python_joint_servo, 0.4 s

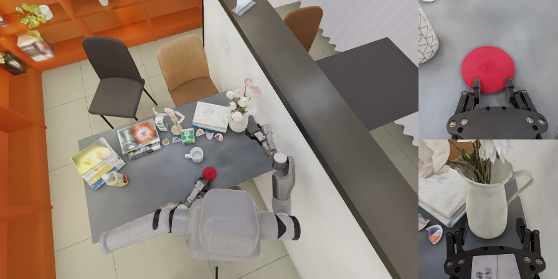R joints 0 21 1 -126 17 54 17, 491 -174 192, 85 39 -36, 42 -91 1, 70. L joints 43 60 42 -134 -16 -1 30, 203 86 18, 75 -47 -47, -54 -84 0, 37. Camera 76 60 1124, 34 2 -94, 5 -100 0
right.servo_j([0.007, 0.365, 0.011, -2.193, 0.302, 0.938, 0.297])
right.gripper.move(0.070)
left.servo_j([0.750, 1.044, 0.730, -2.334, -0.288, -0.010, 0.522])
left.gripper.move(0.037)

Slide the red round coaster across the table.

left.servo_j([0.835, 1.131, 0.730, -2.322, -0.277, -0.102, 0.562])
left.gripper.move(0.038)
